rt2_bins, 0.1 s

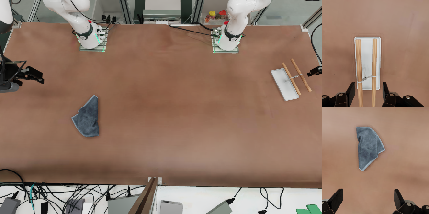R 568 -508 439, -8 0 -100, 13 -99 -1, 88. L 391 885 234, -13 -3 -99, 21 -98 0, 51. Camera 870 38 1043, -32 -1 -95, -1 100 -1

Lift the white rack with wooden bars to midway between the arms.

0 128 128 128 128 128 128 2 126 130 118 128 129 129 107
